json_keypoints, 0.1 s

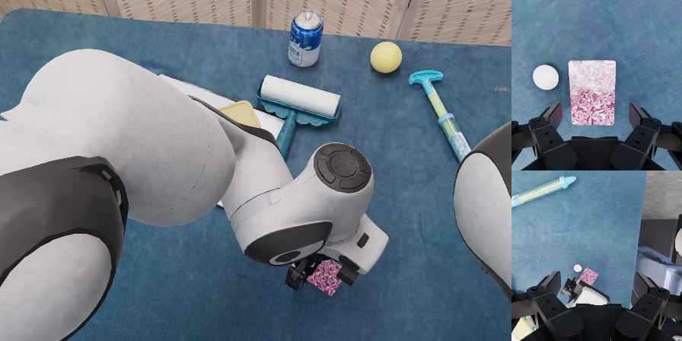R 331 -249 323, 2 1 -100, -100 1 -2, 85. L 380 -79 26, -1 1 -100, -84 55 1, 77. Camera 89 1 876, 48 3 -88, 6 -100 0
{"right": {"points": [329.5, -250.7, 443.0, 383.8, -249.9, 323.8, 278.9, -248.4, 322.2]}, "left": {"points": [381.3, -80.2, 146.5, 339.2, -52.8, 27.2, 420.6, -105.9, 25.8]}}

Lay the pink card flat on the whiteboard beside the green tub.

{"left": {"points": [384.5, -81.3, 136.7, 343.6, -53.6, 17.1, 425.0, -106.7, 16.4]}}
